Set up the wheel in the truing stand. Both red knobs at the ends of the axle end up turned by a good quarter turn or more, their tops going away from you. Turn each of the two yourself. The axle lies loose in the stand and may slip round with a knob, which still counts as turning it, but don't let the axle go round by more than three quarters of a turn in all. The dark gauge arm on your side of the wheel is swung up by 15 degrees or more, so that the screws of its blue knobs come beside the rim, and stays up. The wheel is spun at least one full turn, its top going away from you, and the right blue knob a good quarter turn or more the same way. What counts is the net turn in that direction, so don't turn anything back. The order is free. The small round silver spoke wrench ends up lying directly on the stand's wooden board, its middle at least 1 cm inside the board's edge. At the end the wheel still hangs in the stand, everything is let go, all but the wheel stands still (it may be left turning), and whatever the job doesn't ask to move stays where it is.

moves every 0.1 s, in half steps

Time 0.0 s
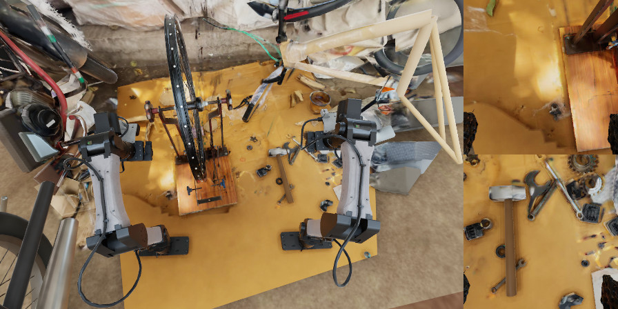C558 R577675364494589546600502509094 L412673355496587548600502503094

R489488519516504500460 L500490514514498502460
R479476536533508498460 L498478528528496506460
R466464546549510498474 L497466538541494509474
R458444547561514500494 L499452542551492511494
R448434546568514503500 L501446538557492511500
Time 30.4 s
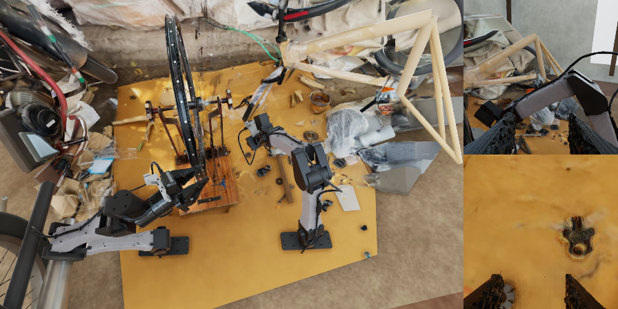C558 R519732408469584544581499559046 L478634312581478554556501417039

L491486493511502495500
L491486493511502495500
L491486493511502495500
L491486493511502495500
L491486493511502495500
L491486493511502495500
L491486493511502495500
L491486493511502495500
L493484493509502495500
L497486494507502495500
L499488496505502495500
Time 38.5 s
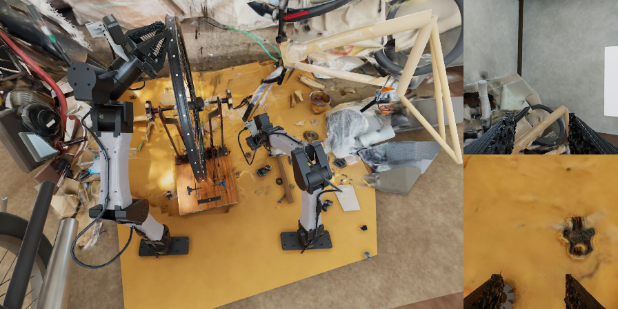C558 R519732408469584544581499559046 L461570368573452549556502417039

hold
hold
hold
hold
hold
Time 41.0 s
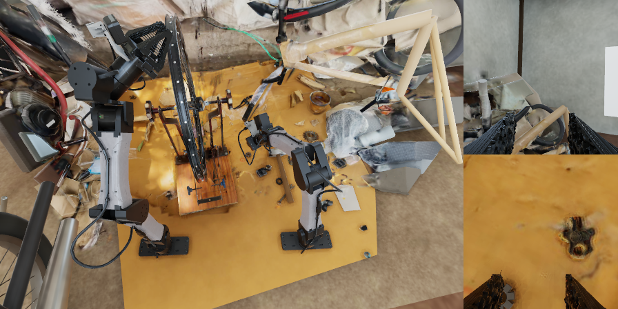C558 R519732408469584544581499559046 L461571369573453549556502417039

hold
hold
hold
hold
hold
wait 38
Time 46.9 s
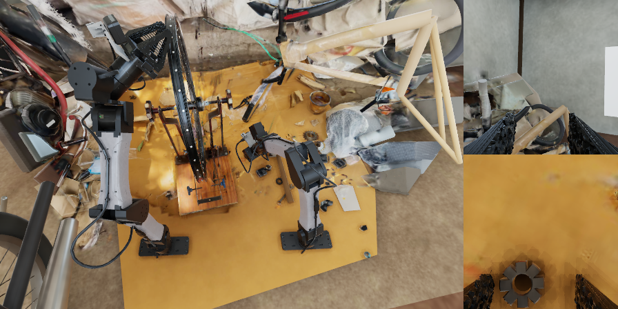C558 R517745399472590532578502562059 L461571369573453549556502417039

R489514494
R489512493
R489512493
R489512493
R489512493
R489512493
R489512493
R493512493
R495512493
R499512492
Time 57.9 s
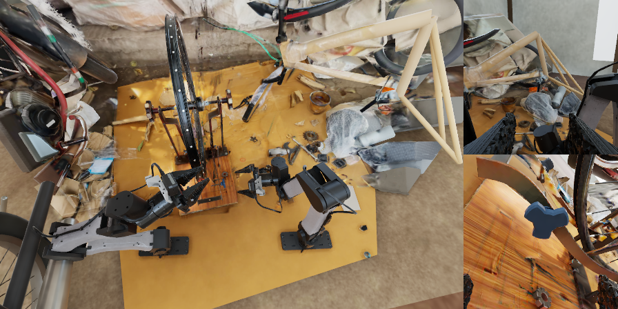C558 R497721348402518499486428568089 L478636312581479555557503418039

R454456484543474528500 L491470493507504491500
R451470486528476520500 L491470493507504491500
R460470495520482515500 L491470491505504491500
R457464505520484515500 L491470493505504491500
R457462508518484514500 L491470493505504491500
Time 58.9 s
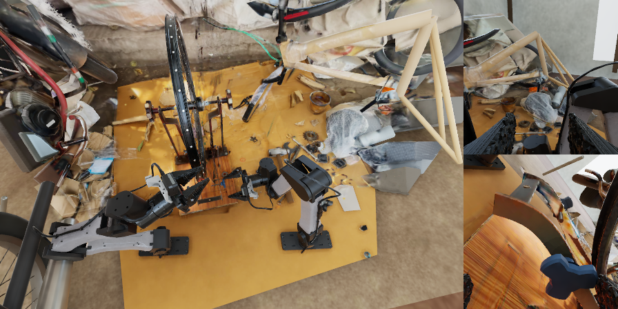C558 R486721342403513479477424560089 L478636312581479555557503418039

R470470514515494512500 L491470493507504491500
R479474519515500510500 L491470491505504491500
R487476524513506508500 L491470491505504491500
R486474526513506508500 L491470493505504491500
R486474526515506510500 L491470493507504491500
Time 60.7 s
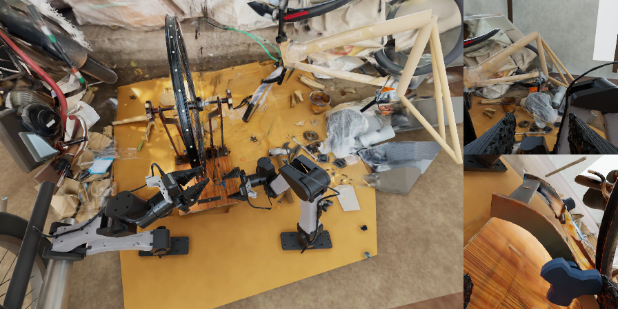C558 R485722342403513478475425561089 L478636312581479555557503418039

R485468524519506512500 L491470493507504491500
R485466524519506512500 L491470491505504491500
R485468524519506512500 L491470491505504491500
R486468526519506512500 L491470493505504491500
R486468526519506512500 L491470493507504491500
R486468526519506512500 L491470493507504491500
R485468524519506512500 L491470491505504491500
R485468524519506512500 L491470493505504491500
R487468524519506512500 L491470493505504491500
R487470524519506511500 L491470493507504491500
R487470524517506510500 L491470491505504491500
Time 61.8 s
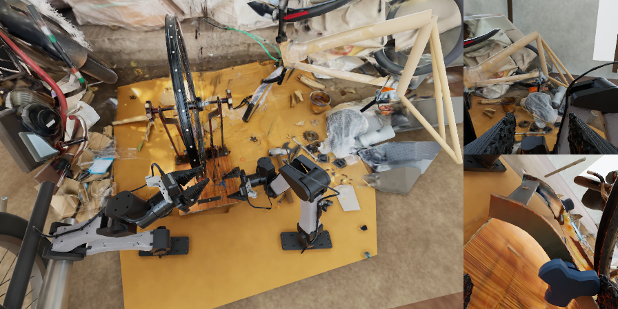C558 R485721342403513478476424561089 L478636312581479555557503418039

R487470524517506510500 L491470491505504491500
R487470524517506510500 L501468490505516493500
R487470524517506510500 L510464487505530495500
R487470524517506510500 L506442499507534493500
R489474521515504510500 L506418499508540487500
R494480513513504508500 L500394514512536485500
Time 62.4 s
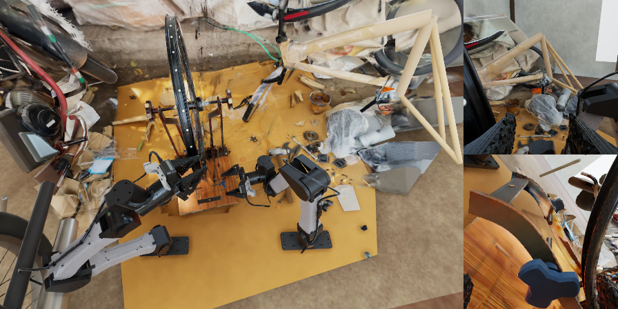C558 R484719345403511480479421558089 L476632320581479554556503417039

R497488508507502505500 L494382528514532486500
R498494504 L486364543518524484500
R498494504 L485370567518512486500
R498494504 L491386582512508487500
R498496504 L494396590506508489500
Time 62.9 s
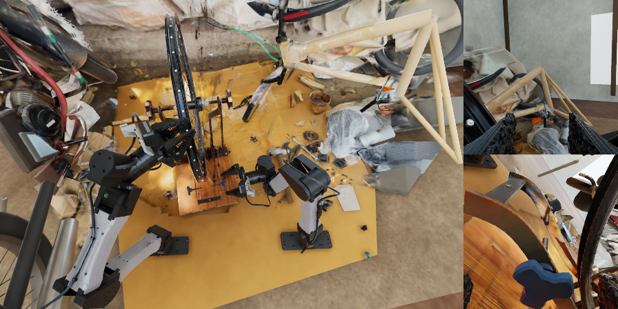C558 R484718345403511480479420557089 L471605332580464548554508416039

R498496504 L493402598499508490500
R498496504 L493408602495508491500
R498496504 L489412597493510491500
R499496504 L486412591493512493500
R500496502 L478416590491512493500
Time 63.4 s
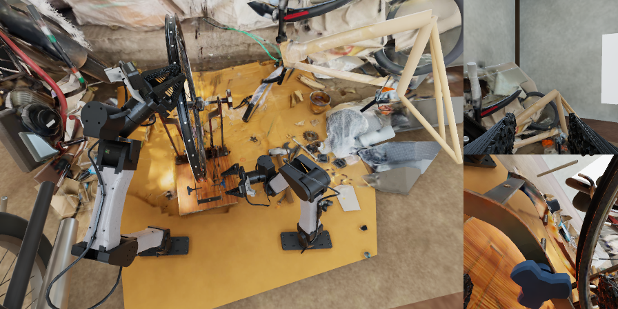C558 R483718345403511480480420556089 L467584355575457550556503418039

R500498502 L470416589491512493500
L470434575495508495500
L470440548502504498500
L483454506506502499500
L490460481510502497500
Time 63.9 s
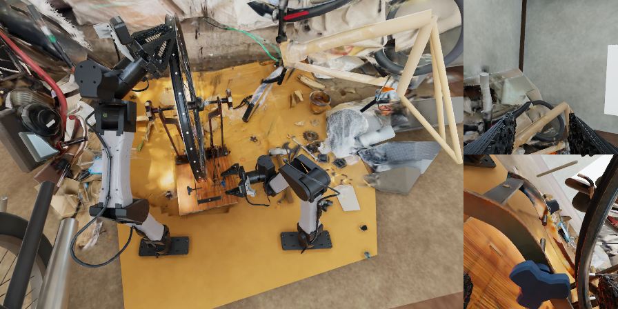C558 R483718345402510480480419556089 L462573372573454551556499417039

L497476473508502499500
L497482477508502499500
L497482477508502501500
L497482477508502501500
L497482477510500501500
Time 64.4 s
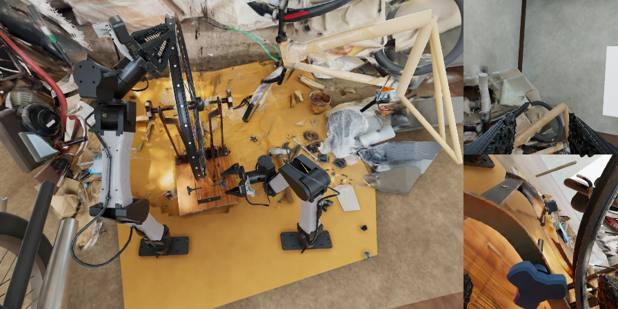C558 R483717345402510481481419555089 L462573371573454550556498417039

L497482477510500501500
L497482477510500501500
L497482477510500501500
L497482477510500501500
L497482477510500501500
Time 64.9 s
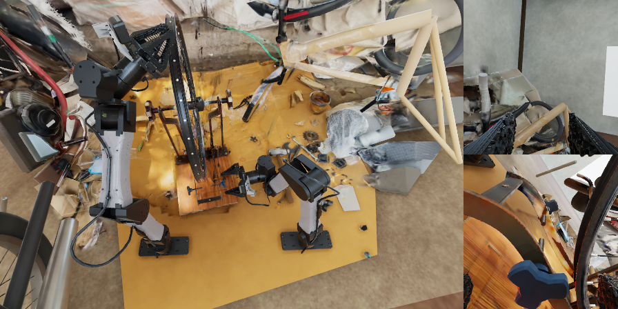C558 R483717345402510481481419555089 L462573371573454550556498417039

L497482477510500501500
L497482477510500501500
L499484480508500501500
L498490486
L499496492
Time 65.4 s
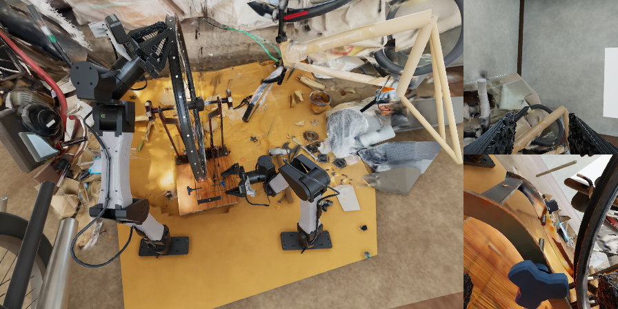C558 R483717345402510481481419555089 L462571369573452549556501417039

L499498494
L499500494
L499498494
L499500496
L499500494
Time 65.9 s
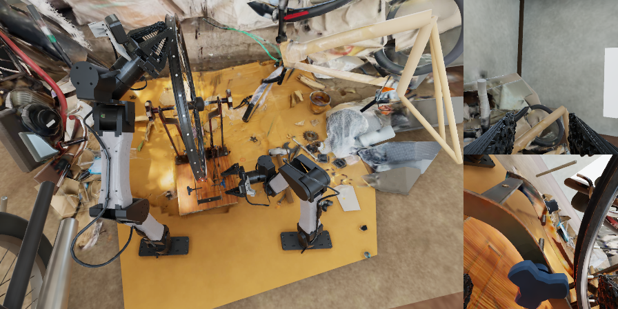C558 R483717345402510481481419555089 L462571369573452549556501417039

L499500496
L499500496
L499500496
L499500496
L499500496
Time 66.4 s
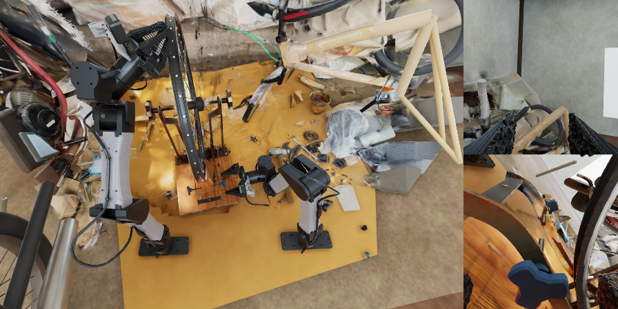C558 R483717345402510481481419555089 L462571369573452549556501417039

L499500496
L501500496
L501500494
L501500496
hold
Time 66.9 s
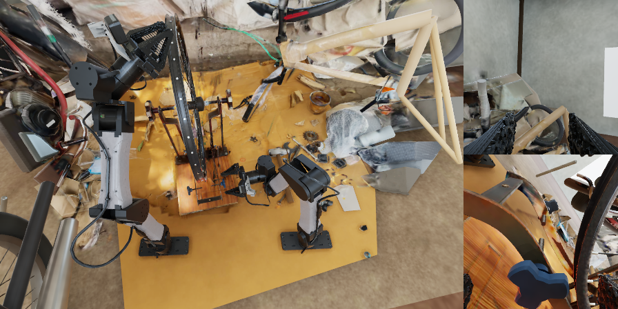C558 R483717345402510481481419555089 L462571369573452549556501417039

hold
hold
hold
hold
hold
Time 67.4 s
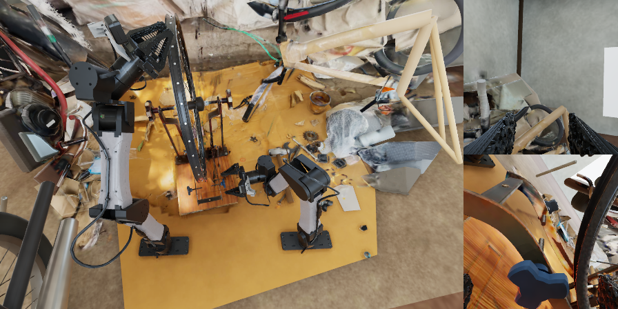C558 R483717345402510481481419555089 L462571369573452549556501417039

R496496498500500500460
R494492497500502500460
R496492498500500500460
R497492496500500500481
R499492496498498500490
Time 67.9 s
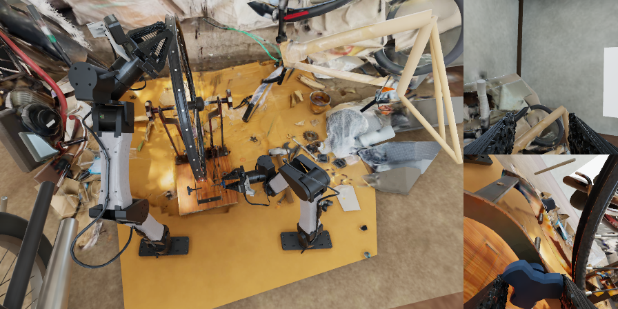C558 R483717346402510482481419555039 L462570368573452548556501417039

R499494492498498500493
R499494492496498499493
R499494492496498499493
R499494492453500492490
R499494492410504482490
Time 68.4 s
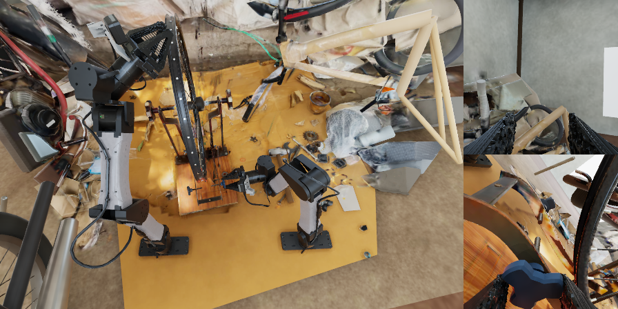C558 R483717346402510482481421559039 L462570368573452548556501417039

R499494492374506476490
R499492492354508473504
R499492492342510471500
R499492492339510469500
R499490492336510471500
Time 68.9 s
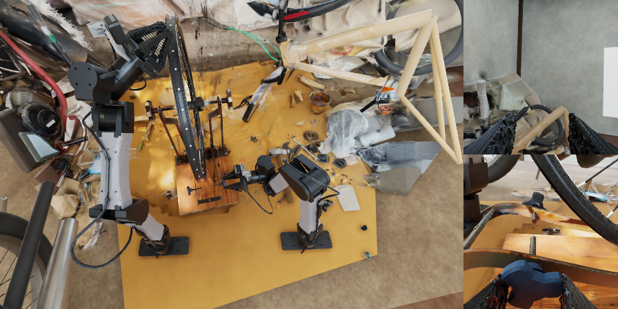C558 R483719346402510480481503598039 L462570368573452548556501417039

R499490494336510471500
R499490494334510470500
R499490494336510471500
R499488496338510471500
R499488496340512471500
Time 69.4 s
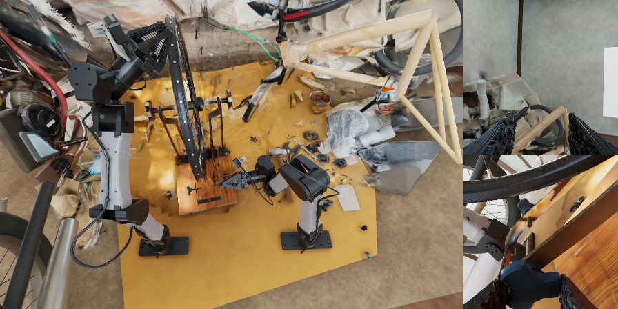C558 R483720344402508480496587550039 L462570368573452548556501417039

R499488496386508479500
R498488498431506487500
R498490498466502496500
R498488498484502498500
R498488498494500499500
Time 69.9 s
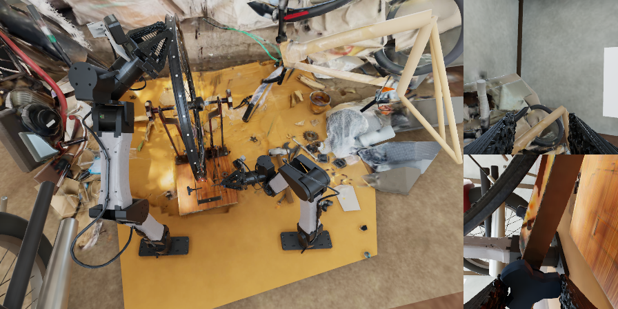C558 R484720343402507480505599512039 L462570368573452548556501417039

R498490500
R498490500
R498488500
R498488500
R498490500
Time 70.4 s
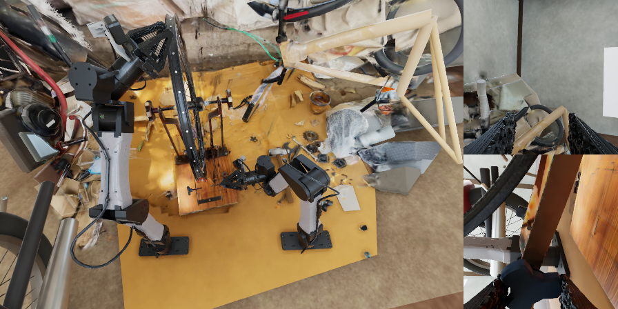C558 R484720343402507480505599511039 L462570368573452548556501417039

R498490500
R498490500
R498490500
R498490500
R498490500
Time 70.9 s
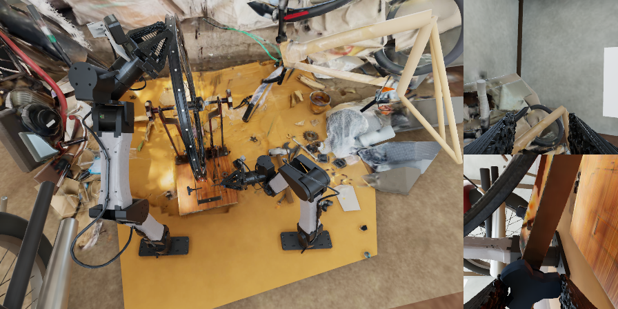C558 R484720343402507480505599511039 L462570368573452548556501417039

R498490500
R498490500
R498490500
R498490500
R498490500
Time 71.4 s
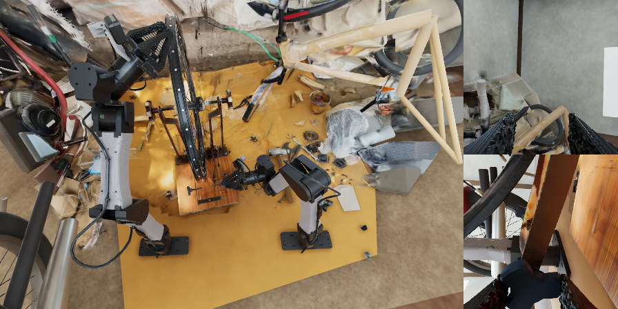C558 R484720343402508480506599509039 L462571368573452548556501417039

R498490500505500505500
R500490500505500505500
R498490500505500505500
R498490500505500505500
R500490500505500505500
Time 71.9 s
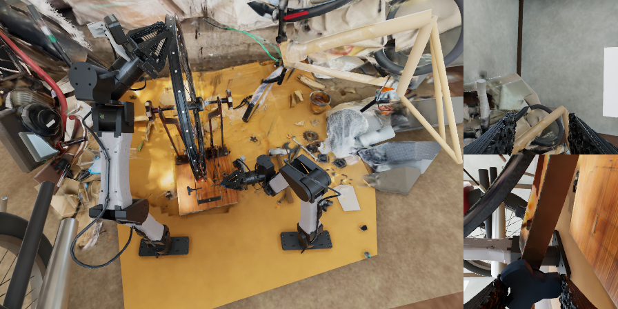C558 R484720343402508480506599509039 L462571368573452548556501417039

R498490500507500505500
R498490500507500505500
R498490500505500505500
R498490500505500505500
R498490500505500505500
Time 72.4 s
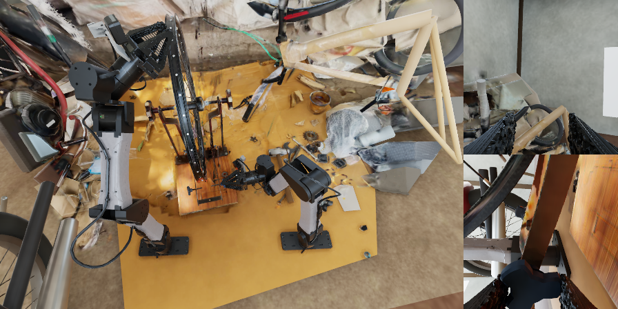C558 R484720343402508480506599509039 L462571369573452549556501417039

R498490500507500505500
R498490500507500505500
R498490498507500505540 L488504498496496501500
R498490498505500505540 L474506495492490501500
R498490498505500505531 L462506483492484503500
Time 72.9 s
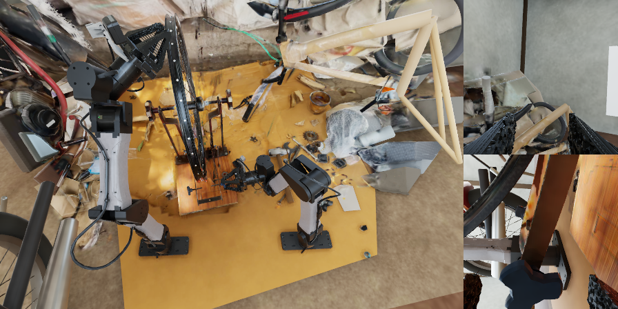C558 R483720343402508479506599509078 L459572370572454552558499419039

R500488500507502505508 L458500466496482503500
R495482489509506509500 L460494452501482504500
R493474479511508511500 L462494449505484505500
R492474457508510513500 L465504457505486505500
R493478443506510515500 L468516468501486506500
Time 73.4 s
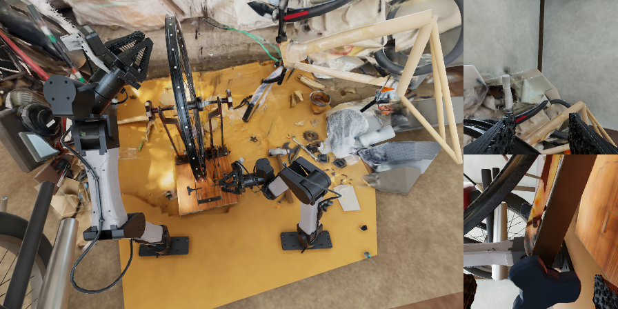C558 R481718339402506482504599510084 L451572361566456561568500427039

R490494440497508508500 L471524474499488506500
R487508446490506499500 L473524474499488506500
R487488462494502501500 L476524471499490506500
R491466473499496506500 L476520467499490506500
R498442488505498511500 L476518465501490506500
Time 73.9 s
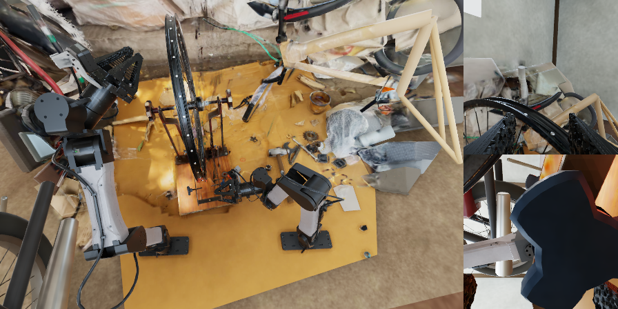C558 R477717329402505480504600507084 L444577357561459568575500433039

R499428496506498513500 L476518465501490506500
R498416500508498513500 L480518467501492506500
R498404502508496515500 L482516469501492506500
R500398502514496520500 L489508476501496506500
R500376500517496524500 L489506476503496506500
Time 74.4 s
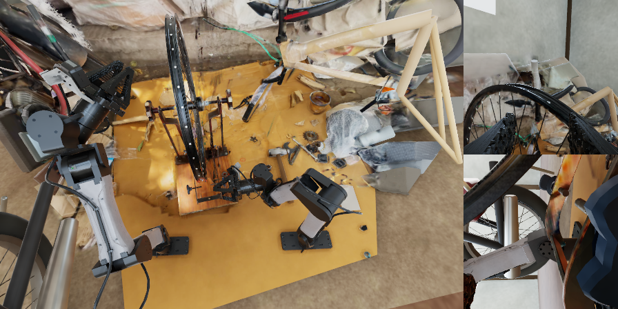C558 R477708329402505481505600504085 L439582351555463574581502441039

R500362498520494529500 L487508476503496506500
R502358498522492529500 L489508478503496504500
R504352501518492529500 L487506472503496504500
R504350499515490526500 L488506466505496507500
R502348498517490526500 L478510467503490506500
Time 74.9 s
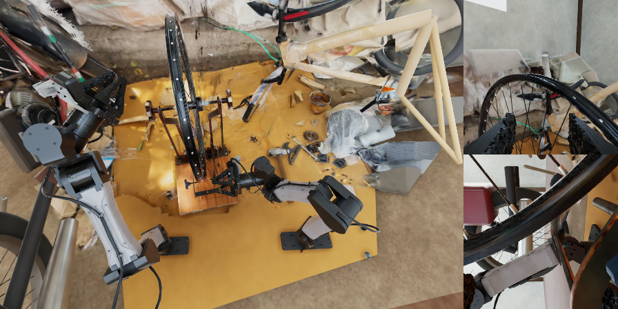C558 R477697331402504483503600502085 L434585348551465579584503446039

R504346499518490529500 L476510469503488506500
R504362497522490529500 L482502484502492500500
R505378493524490529500 L490496497501496494500
R506396489530490532500 L500492502501502494500
R506408487534490535500 L500492502
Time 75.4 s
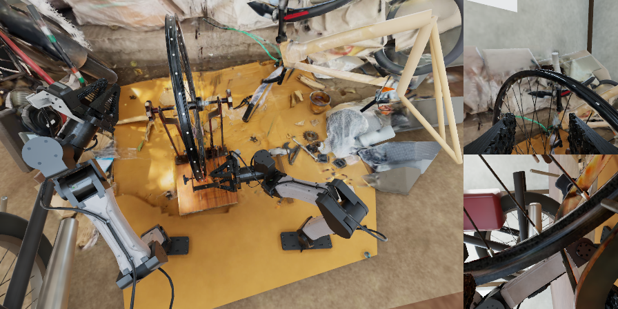C558 R476689333401503484504600497085 L431587344546466582588504453039

R506438489528490530500 L498492504
R506468489521490523500 L498492504
R503496490514490518500 L498492504
R514522484507486509500 L498492504
R527548477498482500500 L498492504
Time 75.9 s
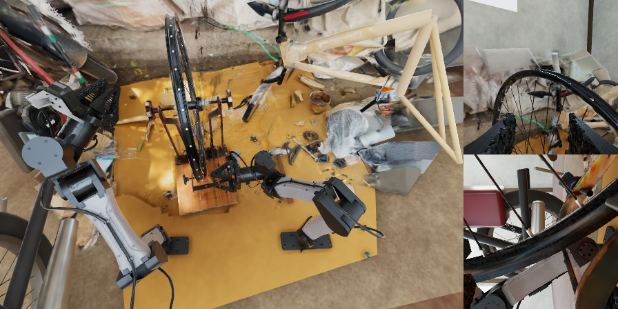C558 R477689332402500482501600499085 L431587344545466582588504453039

R531560478493482493500 L498492504
R549568494487490488500 L498492504
R563566508486500484500 L500492502
R555558509490500487500 L500492502
R553544515498512488500 L498492502
